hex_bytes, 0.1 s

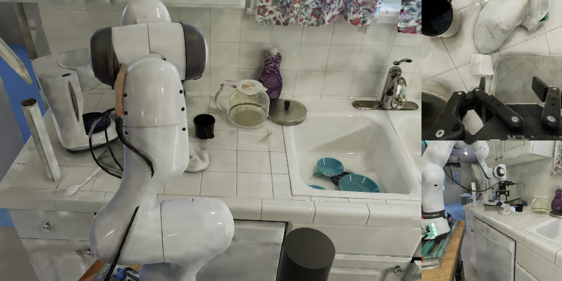R -176 815 1118, 9 100 -4, -41 0 -91, 77. Camera 1095, 0 62 78, 100 0 0

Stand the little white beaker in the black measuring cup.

7DF7BD80F8058248162CB
